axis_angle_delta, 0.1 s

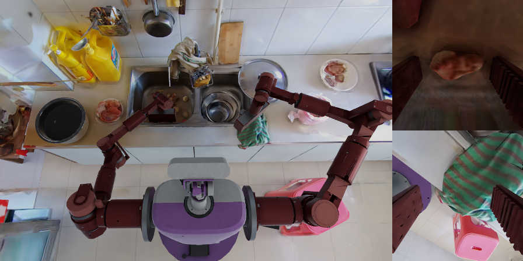R 399 -238 148, 0 0 -100, 64 -76 0, 59. L 519 210 -177, -21 0 -98, -1 -100 0, 58. Camera 12 2 1221, 32 0 -95, -2 -100 -1

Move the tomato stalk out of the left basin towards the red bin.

right position: 0.0 0.0 0.0; gripper: 5.8
left gripper: 5.7
